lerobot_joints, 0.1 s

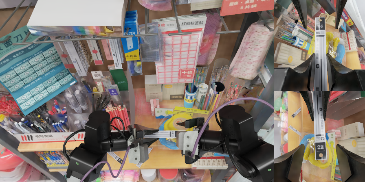R joints 30 67 108 -71 -37 -58, 172 -35 453, 29 87 -39, 82 -1 58, 63. L joints -18 56 86 -50 58 58, 176 39 444, 22 -96 -18, -76 -5 -65, 21. Camera -128 10 1065, 61 13 -78, 8 -99 -10
{"right_j1.pos": 30.4, "right_j2.pos": 66.8, "right_j3.pos": 108.2, "right_j4.pos": -71.2, "right_j5.pos": -37.5, "right_j6.pos": -57.8, "right_grip.pos": 73, "left_j1.pos": -17.8, "left_j2.pos": 55.8, "left_j3.pos": 86.5, "left_j4.pos": -50.5, "left_j5.pos": 57.8, "left_j6.pos": 58.4, "left_grip.pos": 24}

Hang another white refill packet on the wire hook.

{"right_j1.pos": 13.1, "right_j2.pos": 61.8, "right_j3.pos": 106.9, "right_j4.pos": -78.3, "right_j5.pos": -55.1, "right_j6.pos": -64.3, "right_grip.pos": 74, "left_j1.pos": -18.2, "left_j2.pos": 55.0, "left_j3.pos": 85.6, "left_j4.pos": -49.6, "left_j5.pos": 54.6, "left_j6.pos": 57.6, "left_grip.pos": 11}
